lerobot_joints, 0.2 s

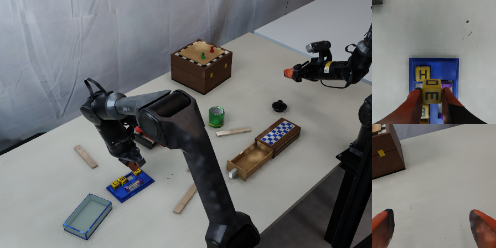R joints -30 94 -15 -31 -49 23, 322 -388 106, 89 -8 -45, -19 -96 -20, 71. L joints 10 122 -87 -19 66 101, 392 245 68, -6 -28 -96, -100 2 6, 17. Camera -301 715 870, 56 -54 -63, -70 -72 0
{"right_j1.pos": -30.1, "right_j2.pos": 94.1, "right_j3.pos": -14.6, "right_j4.pos": -30.6, "right_j5.pos": -48.8, "right_j6.pos": 22.8, "right_grip.pos": 71, "left_j1.pos": 9.7, "left_j2.pos": 122.5, "left_j3.pos": -86.8, "left_j4.pos": -19.0, "left_j5.pos": 66.4, "left_j6.pos": 101.1, "left_grip.pos": 17}

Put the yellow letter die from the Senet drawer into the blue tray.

{"right_j1.pos": -30.1, "right_j2.pos": 94.1, "right_j3.pos": -14.6, "right_j4.pos": -30.6, "right_j5.pos": -48.8, "right_j6.pos": 22.8, "right_grip.pos": 71, "left_j1.pos": 11.4, "left_j2.pos": 123.9, "left_j3.pos": -88.1, "left_j4.pos": -20.2, "left_j5.pos": 66.8, "left_j6.pos": 103.4, "left_grip.pos": 2}
